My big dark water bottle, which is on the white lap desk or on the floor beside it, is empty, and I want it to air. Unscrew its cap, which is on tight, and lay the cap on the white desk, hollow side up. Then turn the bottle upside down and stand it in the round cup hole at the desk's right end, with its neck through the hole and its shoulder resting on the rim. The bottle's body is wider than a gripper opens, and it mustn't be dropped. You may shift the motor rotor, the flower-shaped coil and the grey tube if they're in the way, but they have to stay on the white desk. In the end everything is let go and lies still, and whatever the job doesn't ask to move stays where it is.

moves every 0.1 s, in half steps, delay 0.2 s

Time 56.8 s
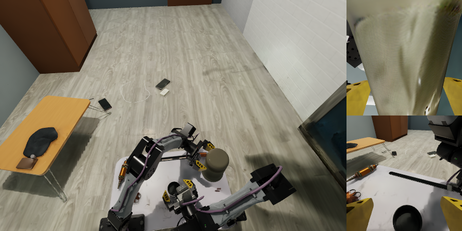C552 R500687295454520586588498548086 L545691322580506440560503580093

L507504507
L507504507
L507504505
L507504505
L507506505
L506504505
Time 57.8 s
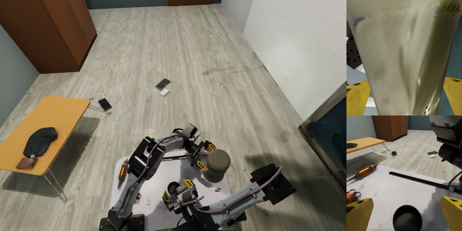C552 R500687295454520586588498548086 L546692323579506439560503580093

L502500500502500500514
hold
hold
hold
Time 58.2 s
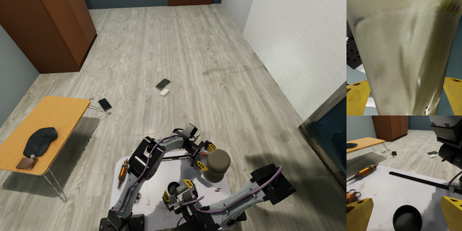C552 R500687295454520586588498548086 L546692323579506439561503579094

L498506500
L500506500
L484500512502494502500
L471492525500490502500
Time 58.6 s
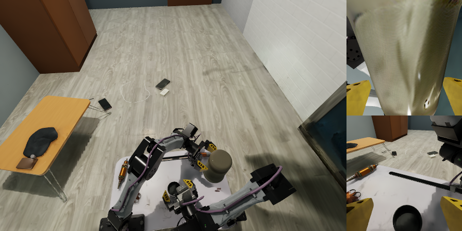C552 R500687295454520586588498548086 L546691323579505439561501579094

L453478537502484504500
L438464545503478506500
L432442547507476509500
L437424543511474511500
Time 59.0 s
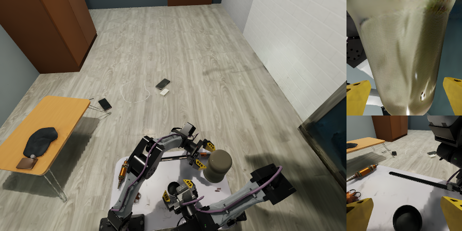C552 R500687295454520586588498548086 L541691328583506445555504583094

L443420540513476514500
L444428536512474516500
L459458525506480515500
L474480513505488513500
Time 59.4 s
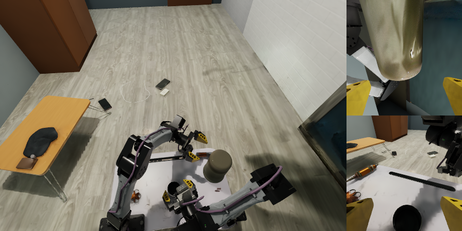C552 R500687295454520586588498548086 L533680334588510453547500588094

L488496503501492512500
L492502501499494510500
L494498501503496508500
L494498501503496506500
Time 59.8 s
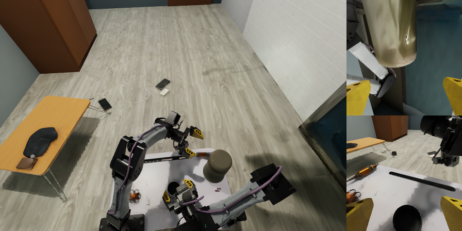C552 R500687295454520586588498548086 L531678336589512457543501590094

L494496499503496506500
L496492500
L496490500
L498494500
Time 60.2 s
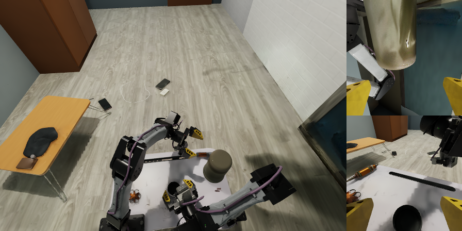C552 R500687295454520586588498548086 L530678336590516458542502591094

hold
L498504500
hold
hold
